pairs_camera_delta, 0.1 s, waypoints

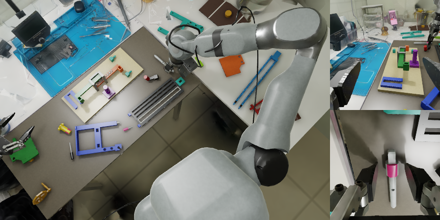R 22 -186 1149, -16 9 98, -73 66 -18, 38. L -480 36 882, 53 -76 38, 85 52 -14, 79. Camera 1074, 0 -26 -96

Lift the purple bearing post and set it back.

R: position x=+3 y=-1 z=-18 rotation rx=-0.1 ry=+0.1 rz=+0.0 grip=+1 | L: position x=+0 y=+0 z=+0 rotation rx=+0.0 ry=+0.0 rz=+0.1 grip=+1
